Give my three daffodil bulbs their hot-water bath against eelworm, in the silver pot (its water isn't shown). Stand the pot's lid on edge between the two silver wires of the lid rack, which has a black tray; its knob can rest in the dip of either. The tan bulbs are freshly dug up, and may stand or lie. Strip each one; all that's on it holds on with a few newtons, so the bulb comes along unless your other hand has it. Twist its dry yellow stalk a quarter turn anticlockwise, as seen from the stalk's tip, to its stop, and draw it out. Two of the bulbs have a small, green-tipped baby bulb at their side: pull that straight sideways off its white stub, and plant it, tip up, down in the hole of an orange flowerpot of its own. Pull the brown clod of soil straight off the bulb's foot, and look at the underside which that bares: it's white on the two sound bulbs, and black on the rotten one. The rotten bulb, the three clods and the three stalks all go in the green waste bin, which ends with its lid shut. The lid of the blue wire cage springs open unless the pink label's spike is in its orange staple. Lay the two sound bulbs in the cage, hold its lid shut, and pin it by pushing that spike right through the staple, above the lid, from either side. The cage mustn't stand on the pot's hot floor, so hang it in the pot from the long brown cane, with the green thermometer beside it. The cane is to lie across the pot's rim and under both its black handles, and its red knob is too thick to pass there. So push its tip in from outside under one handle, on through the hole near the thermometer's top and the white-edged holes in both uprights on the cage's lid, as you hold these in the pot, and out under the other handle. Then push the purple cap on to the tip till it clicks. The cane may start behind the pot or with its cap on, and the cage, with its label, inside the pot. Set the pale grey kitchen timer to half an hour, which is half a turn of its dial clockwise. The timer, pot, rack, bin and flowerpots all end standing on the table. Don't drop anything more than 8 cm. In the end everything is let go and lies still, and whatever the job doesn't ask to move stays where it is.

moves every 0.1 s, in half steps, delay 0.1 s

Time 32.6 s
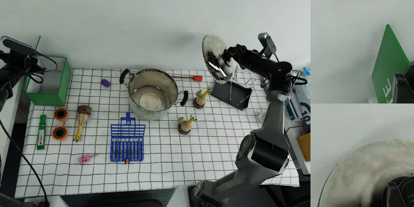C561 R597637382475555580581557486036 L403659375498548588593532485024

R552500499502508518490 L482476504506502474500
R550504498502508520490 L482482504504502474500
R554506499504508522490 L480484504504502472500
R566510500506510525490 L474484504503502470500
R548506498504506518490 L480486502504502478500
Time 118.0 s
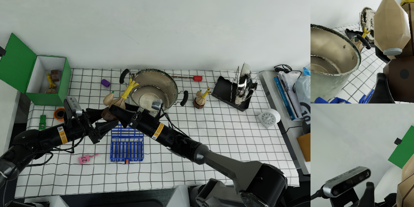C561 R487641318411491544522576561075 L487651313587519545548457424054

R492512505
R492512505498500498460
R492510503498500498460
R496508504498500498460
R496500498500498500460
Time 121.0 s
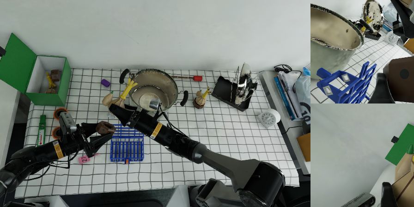C561 R486643319411493544523577560046 L482663306587519546549453427054

hold
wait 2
L494512518503494506490
L487524535505490512490
L477538556506484523490
L467548575506478529490
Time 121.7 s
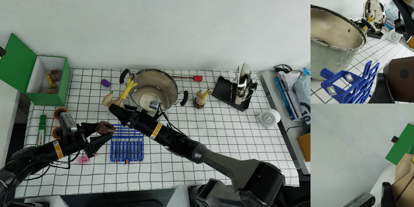C561 R486643319411493544523577560046 L482664307586521547552458426054

L467540573506478527490
L463538575508478527490
L459538579508478527490
L461534573508480525490
R493504507506498497490 L457532575508478527490
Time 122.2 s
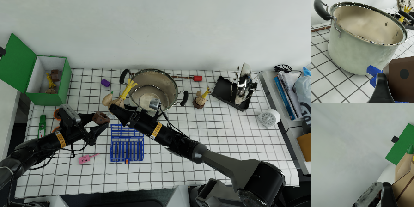C561 R486643319411493544523577560046 L475672320574533558567473430054

R485506515511498493490 L453532578509478529490
R480506516513498491490 L453528572508480527490
R472508524519496488490 L451526574508480529490
R465510533525496484490 L447526576507480531490
R465514533526496482490 L452522570508482529490
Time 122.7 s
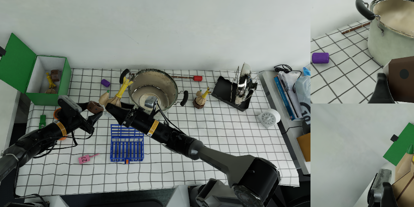C561 R483644321409494542526571566046 L466677333560542569578493437054

R465514531528494482490 L448520570506482529490
R463518533528494480490 L444518571505480531490
R467518531526494482490 L446516568506482527490
R467518529528496482490 L442516569506482529490
R467520529528496480490 L440512571505482531490
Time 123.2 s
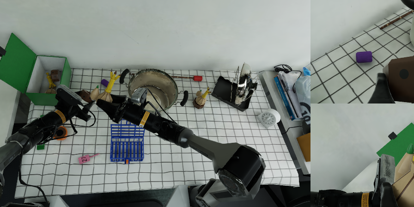C561 R475646327407498537530554579046 L456679346543548577583513446054

R469520527528496482490 L444510567504482528490
R471522530528494482490 L440508567502482528490
R473524530528494482490 L438506567502482528490
R475522528526494482490 L438504565502484528490
R475524528528496482490 L438500567499484530490
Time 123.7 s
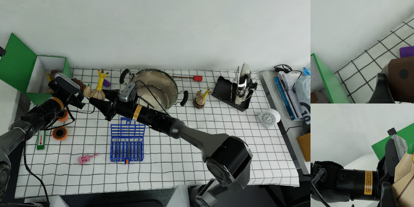C561 R469650331405502532531534589046 L444679359525551582583533455054

R477526528528496482490 L436498567497484530490
R477528530528496482490 L436496567497484530490
R479530530528496482490 L434494564495486530490
R481532530528496482490 L432494564493486530490
R481534530526496482490 L432494562492486527490
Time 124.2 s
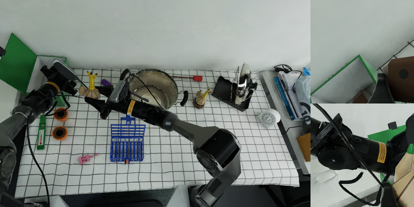C561 R464654335405507529529512595046 L432676372506554584576552461054

R488526523517498487490 L452498542492490519490
R490528525519496488490 L450504538488492519490
R487532529523496486490 L442506543484494521490
R485536531525496484490 L434506546482494523490
R483546535530494481490 L428520540474498522490
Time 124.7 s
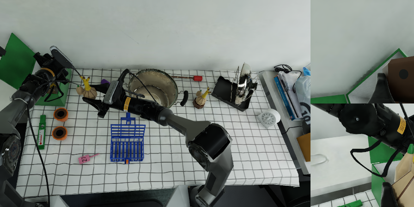C561 R460660339404512526526495596046 L420675382492558581567563462054

R481554538532494479490 L429532532468500519490
R487544533526496482490 L448532520475502514490
R487550533528496482490 L457542508475504510490
R483558539532494481490 L461550505473508508490
R476566544538492479490 L472562502478506504490
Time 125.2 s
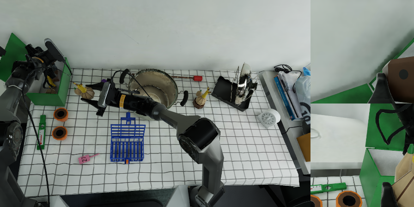C561 R456669344405519524518472594046 L408679388485569571558565450054

R472574544540492477490 L480568498482504500490
R475564536534494481490 L494572499490502497490
R477550530527496484490 L502574502
R486528519517498489490 L504568502
R495512512508500495490 L504562502
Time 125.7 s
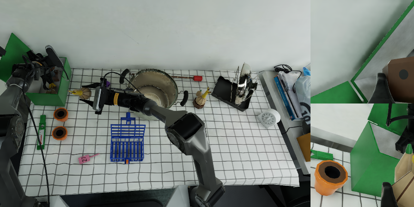C561 R451681350406525524508449585046 L404693388485575565554561442054

R497504506 L504540502500498498522
R498502504 L504528498498498498522
R498502504 L507530495494498495518
R498502504 L507526495492498495500
R500502504 L507524495494500497500
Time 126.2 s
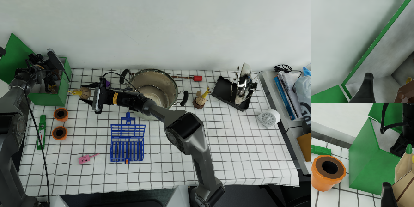C561 R450682351407526524507446584046 L404696389485573567555562444074

L507520495494500497500
L506516497
L504498496
L502476496
L500444496
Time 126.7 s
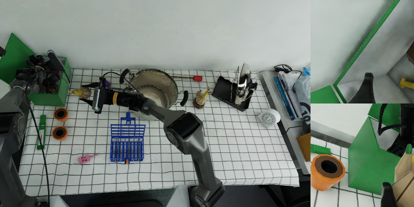C561 R450682351407526524507446584046 L404698388485575565555561442074

L502414500
L507404491504504498473
L508406481506508499473
L517418461502514502485
L523432444498520504500
